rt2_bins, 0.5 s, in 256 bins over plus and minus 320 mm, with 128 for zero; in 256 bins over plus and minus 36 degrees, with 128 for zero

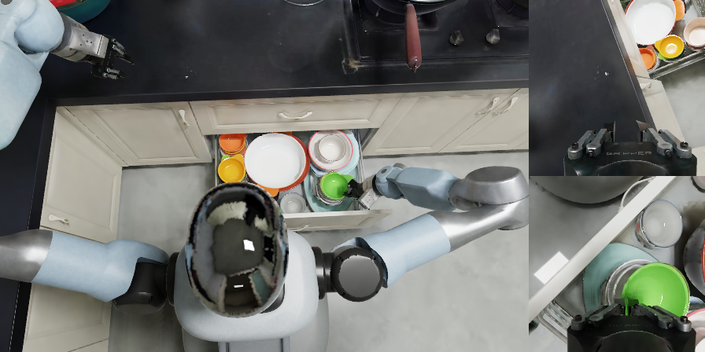R 308 -355 353, 15 27 -95, 68 67 30, 5. L 513 285 895, 33 -21 -92, -87 32 -38, 30. Camera -28 -30 1645, 31 -2 -95, -4 -100 0

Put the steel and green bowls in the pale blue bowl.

0 130 129 120 127 127 128 215 128 128 128 128 128 128 181
